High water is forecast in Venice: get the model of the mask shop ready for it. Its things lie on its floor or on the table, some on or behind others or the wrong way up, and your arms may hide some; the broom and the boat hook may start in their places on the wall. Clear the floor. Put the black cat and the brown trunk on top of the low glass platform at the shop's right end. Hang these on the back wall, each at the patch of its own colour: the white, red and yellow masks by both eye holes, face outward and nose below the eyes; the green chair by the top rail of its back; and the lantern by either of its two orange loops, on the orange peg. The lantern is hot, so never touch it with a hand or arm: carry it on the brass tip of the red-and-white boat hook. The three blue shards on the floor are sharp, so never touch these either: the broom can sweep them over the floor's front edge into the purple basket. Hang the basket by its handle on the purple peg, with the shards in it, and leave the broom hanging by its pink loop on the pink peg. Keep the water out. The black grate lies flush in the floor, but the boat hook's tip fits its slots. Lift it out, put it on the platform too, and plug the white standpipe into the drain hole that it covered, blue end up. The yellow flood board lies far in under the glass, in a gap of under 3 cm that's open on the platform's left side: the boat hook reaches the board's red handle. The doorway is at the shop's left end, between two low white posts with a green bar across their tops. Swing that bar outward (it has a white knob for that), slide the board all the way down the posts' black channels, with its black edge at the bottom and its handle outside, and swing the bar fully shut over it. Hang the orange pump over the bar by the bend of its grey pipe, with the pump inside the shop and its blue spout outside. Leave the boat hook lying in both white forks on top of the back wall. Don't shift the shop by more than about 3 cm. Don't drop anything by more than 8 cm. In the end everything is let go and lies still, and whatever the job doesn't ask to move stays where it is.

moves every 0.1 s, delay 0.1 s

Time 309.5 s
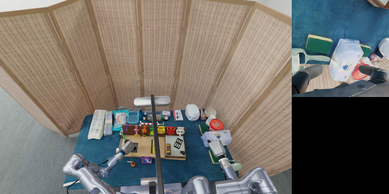C546 R620749360517590540460469586064e621671284 L455780379471586541582501557020e402693320

L513499503500494499500
L508499501500497498500e504509502
L505500499
hold
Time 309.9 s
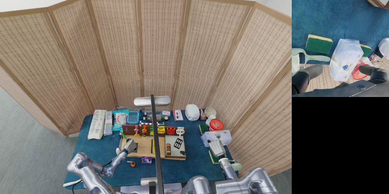C546 R620749360517590540460469586064e621671284 L458779380469587539579500562020e404696323

hold
L500500501500500500514
L500500500500500500514
L500500500500500500507
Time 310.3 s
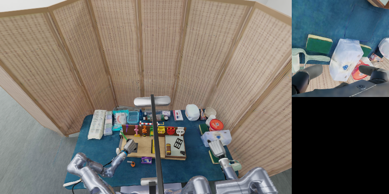C546 R620749360517590540460469586064e621671284 L459779380470587539579500562023e404696323

hold
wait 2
L502493497
L504487494
L506484493
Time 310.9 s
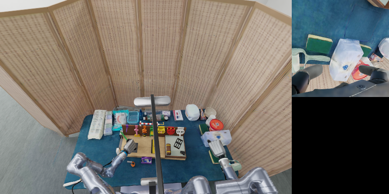C546 R620749360517590540460469586065e621671284 L459778379469587539579500562026e404695323

L506485493
L504491496
L502497499
hold
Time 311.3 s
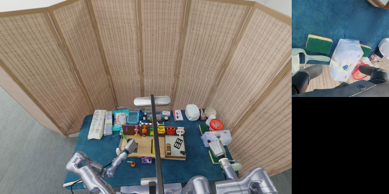C546 R620749360517590540460469586065e621671285 L461773377470587539579500562026e404692323

hold
R489505503 L489495500502499501500
R477509507 L478490500503498501500
R467512509500497501500 L469488499503497501500
R467512510499494500500 L467488499504497502500
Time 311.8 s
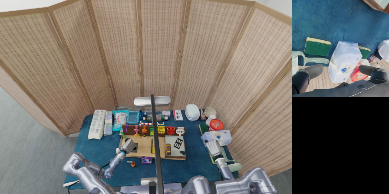C546 R614752362518590540459470586065e622673285 L455770377468586541578498563026e401690320

R467513509498493500500 L466488498504497502500
R466513509498491500500 L466489497504497501508
R465513509497490499500 L465489497504497501508
R466513509497489498500 L464490497504497502506
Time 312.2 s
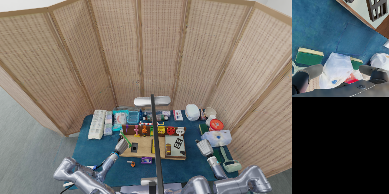C546 R601757365515591539450473582065e622678289 L442765376466583545575495566030e396685312

R476509506498493500500 L474493498503498502500
R477509506498493499496 L475493497502497501514
R471511508498491498500 L470490496503497500514
R466512509498489498500 L463489496504496501508
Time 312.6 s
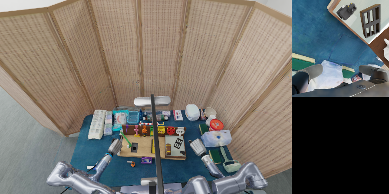C546 R592760367512592538441476577065e622680293 L433762374464581547573494568037e393681307

R476508505498492499500 L474494497503497502500
R477508506498493499494 L475494496503497501515
R471510508498491498494 L471491494503496500515
R466512509497489498500 L463490494503494501508
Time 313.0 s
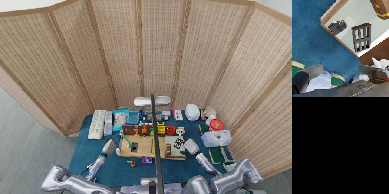C546 R579765370510592537430480568061e621683299 L420758372461578549570490571050e391678301

R477508506498493499500 L476493496502497501500
R477507506499493499493 L476493495503497501512
R471510508498491498493 L471491493503495500512
R466511509498490498500 L464490491503494500507
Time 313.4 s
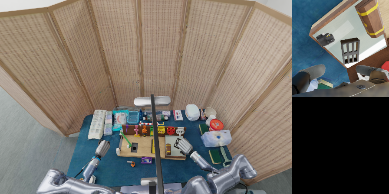C546 R567769372507593535422484560054e619685305 L409754370458576550565487575059e390675296

R477507506499493499500 L476493494503496500500
R477507506498493499493 L476494492503496501500
R471509508498491498493 L472492490503495499500
R465510509498490498500 L466491488503493500500
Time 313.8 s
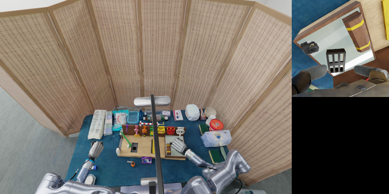C546 R556772375506594534415487550047e616688312 L398751366456574550560483578061e389674292

R477508506499493499500 L477493492502495501500
R477507506499493499500 L482494492502497500500
R471510508498491498500 L479493490503496499500
R465510509498489498500 L475493487503495500500
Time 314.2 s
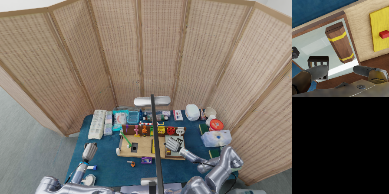C546 R545776377504595532409490540045e611690319 L389748362453573550554479581061e388673288

R477507506499493499500 L484496491501497500500
R477508506499493499495 L488497493500498501500
R471511508498491498495 L488496493501498500500
R466511508498489497500 L486496492
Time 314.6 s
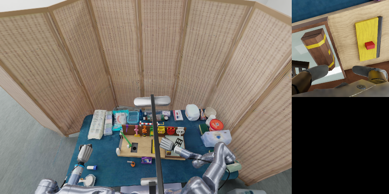C546 R534780380502595530405493530041e605692326 L382746358451572549550477583061e388673285

R477507506499492498500 L491498494
R482508505500493499500 L496499497
R483511506499493498500
R482510505499492498500
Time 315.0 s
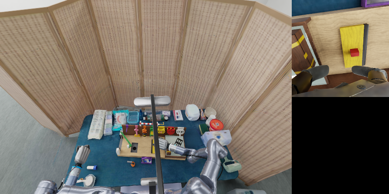C546 R524783382500596528402495519040e598694332 L380745357450572549550477584061e388673284

R486508504500494499500
R490507503500495499500
R492507502499497499500
R495506503
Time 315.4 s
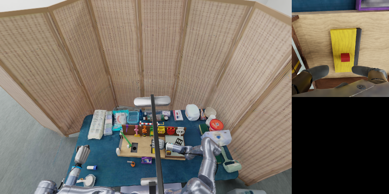C546 R519787384500596527401497511040e592695336 L380745357450572549550477584061e388673284

R496506501500498499500
R497506502
R496506502500498500500
R496506502
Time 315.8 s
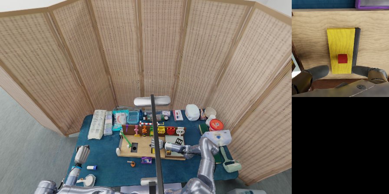C546 R517789385500596527400498509040e590697337 L380745356450572549550477584061e388673284

R497504501
R498502500
hold
hold
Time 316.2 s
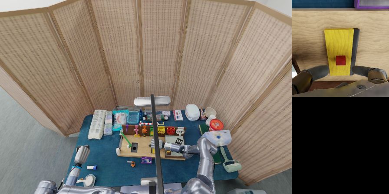C546 R517790385500596527400498509040e588698338 L380745356450572549550477584061e388673284

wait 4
R500506501
R500510502500499499500
R500511502
R499508502
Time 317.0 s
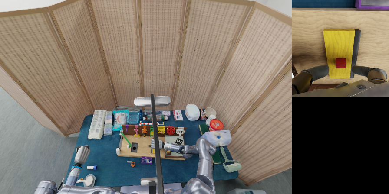C546 R516793386500596526400498508040e587700338 L380745356450572549550477584061e388673284

R500505501
R500505501
R500506502
R500507501
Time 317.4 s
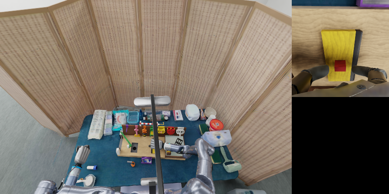C546 R516795386500596527400498508040e586702338 L380745356450572549550477584061e388673284

R500507502
R500504501
hold
hold
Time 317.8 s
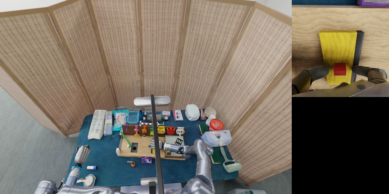C546 R516798387501596527400498508040e585704338 L380745356450572549550477584061e388673284

hold
R500500500500500500463
R500500500500500500463
R500500500500500500486
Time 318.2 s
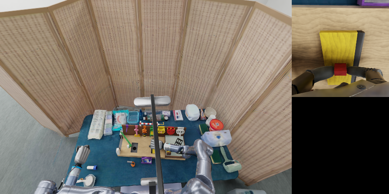C546 R516798387501596527400498508019e585704338 L380745356450572549550477584061e388673284

R500500500500500500486
R500500500500500500486
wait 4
R500493500
R500486500
R499480498499502500490
R499478494497505500490
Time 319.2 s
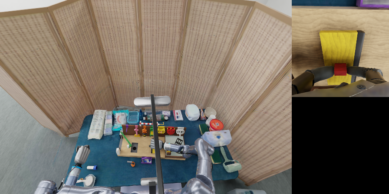C546 R516794386501596526400499508019e586701338 L380745356450572549550477584062e388673284

R498481489494511500490
R499485487492515500490
R499491488491518500490
R501494494492520500490
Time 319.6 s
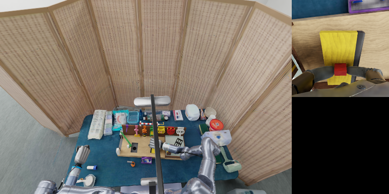C546 R516787383507597521403502522019e591695337 L380745356450572549550477584062e388673284

R502499497493521501490
R504501502498521499490
R506505504500520499490
R506507505501520499490
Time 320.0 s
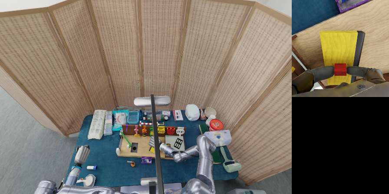C546 R517786383513598514413505549019e585695340 L380745356450572549550477584062e388673284

R507508507503519499490
R505508507504519500490
R506508508505518500490
R505508507505516500490
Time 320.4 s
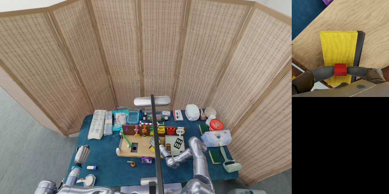C546 R520789386518597514429503571019e576704341 L380745356450572549550477584062e388673284

R503507504503512500490
R501505502502509500490
R500507501502505500490
R500509500
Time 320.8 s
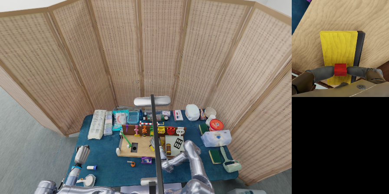C546 R520792387520597516441499581019e569712340 L380745356450572549550477584062e388673284

R501508500
R501508500
R500508500
R500508500
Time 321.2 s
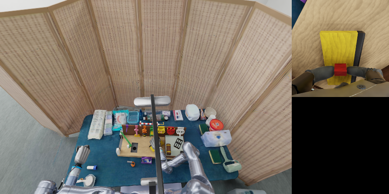C546 R520795387520597516442498581019e568715339 L380745356450572549550477584062e388673284

R501507500
R501505499
R501502500
hold
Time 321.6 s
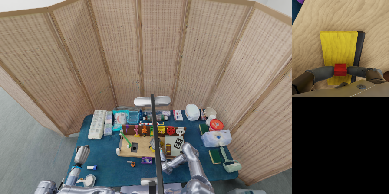C546 R520797387520597516442498581019e567716338 L380745356450572549550477584062e388673284

hold
R501500500500501500516
R501500500500501500516
R501501500500500500512
hold
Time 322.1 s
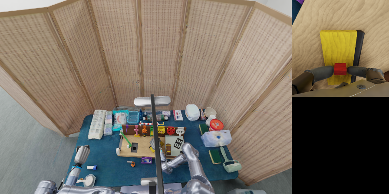C546 R520797387520597516442498582023e567716338 L380745356450572549550477584062e388673284

hold
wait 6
R497490499 L510503507
R495480497 L519506513
R501475498 L530508517500503498500
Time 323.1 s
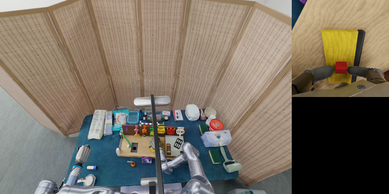C546 R520795387520597516442499582024e568715339 L381745358449571549550478584062e388673285

R510476499 L533507517499506498500
R512480500 L528506513499506499500
R520483499500498499500 L526505510498508499500
R527483498500496499500 L529506510497511498500
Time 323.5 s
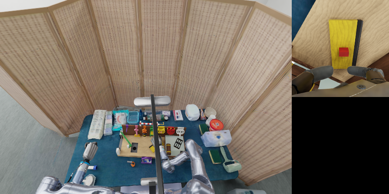C546 R523787386520597516442498581024e572709341 L391748364453571551555478581062e388675289

R532482499501496500500 L529505510497513500500
R531483497501496500500 L529506509498513501496
R533484496501496499500 L531506509498512500500
R533485495501496499500 L533507509497512500500
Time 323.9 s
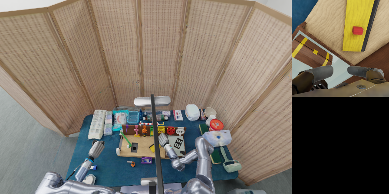C546 R536779386519596519437497578024e586699339 L405750369465574557569480570062e389674293

R520491497 L520504505498507500500
R519491496500498499506 L521505504498506500492
R523487493501497500506 L530508506498508500492
R532485493502497499505 L538508507498510500500
